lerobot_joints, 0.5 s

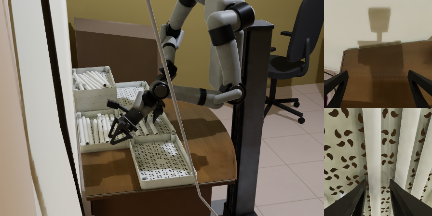R joints -23 37 -78 -112 -28 67 -36, 347 -63 25, 18 0 -98, 98 3 18, 34. L joints 14 18 3 -122 1 56 -1, 551 279 128, 75 13 -65, -1 -98 -20, 89. Torso joints 720. Base. Camera 680 1656 834, -20 -90 -39, -98 22 0
{"right_j1.pos": -23.4, "right_j2.pos": 36.8, "right_j3.pos": -78.1, "right_j4.pos": -112.5, "right_j5.pos": -27.7, "right_j6.pos": 67.5, "right_j7.pos": -36.1, "right_grip.pos": 38, "left_j1.pos": 14.1, "left_j2.pos": 18.2, "left_j3.pos": 3.2, "left_j4.pos": -122.4, "left_j5.pos": 1.3, "left_j6.pos": 55.6, "left_j7.pos": -1.4, "left_grip.pos": 99, "t1.pos": 720.0, "forward.pos": 0.0, "left.pos": 0.0, "turn_left.pos": 0.0}

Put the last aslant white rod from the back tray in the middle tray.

{"right_j1.pos": -32.9, "right_j2.pos": 40.6, "right_j3.pos": -80.8, "right_j4.pos": -125.6, "right_j5.pos": -25.3, "right_j6.pos": 75.5, "right_j7.pos": -40.4, "right_grip.pos": 39, "left_j1.pos": 14.1, "left_j2.pos": 18.2, "left_j3.pos": 3.2, "left_j4.pos": -122.4, "left_j5.pos": 1.3, "left_j6.pos": 55.6, "left_j7.pos": -1.4, "left_grip.pos": 99, "t1.pos": 720.0, "forward.pos": -0.2, "left.pos": -0.1, "turn_left.pos": 0.0}
